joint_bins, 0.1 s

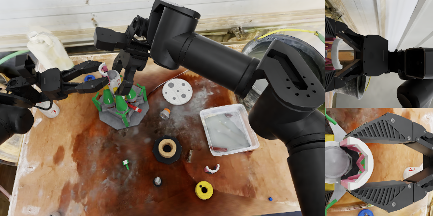R joints -88 -8 89 -57 -37 33 64, 548 120 155, -9 49 -86, 98 18 0, 74. L joints -71 50 -100 -63 91 -31 -66, 544 145 226, 19 -98 2, -98 -19 2, 45. Camera 155 -5 761, 44 -3 -90, -7 -100 0

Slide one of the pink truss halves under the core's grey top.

128 128 128 128 128 128 128 77 128 127 128 128 128 128 129 0
